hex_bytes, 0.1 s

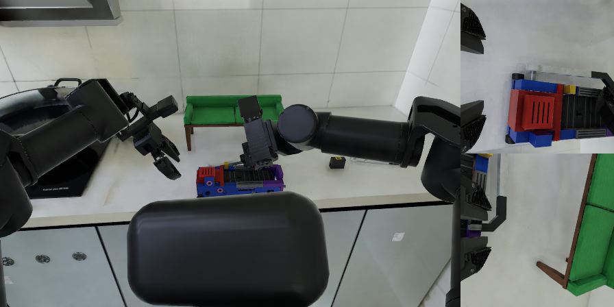R 88 487 694, 11 69 71, 97 -23 8, 22. L -153 507 685, 50 85 16, 18 8 -98, 61. Camera 562, 0 55 83, 100 0 0

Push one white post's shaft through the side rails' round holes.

7FF7F17707F77FF7FBB628417FB81F7E37C28E41AB
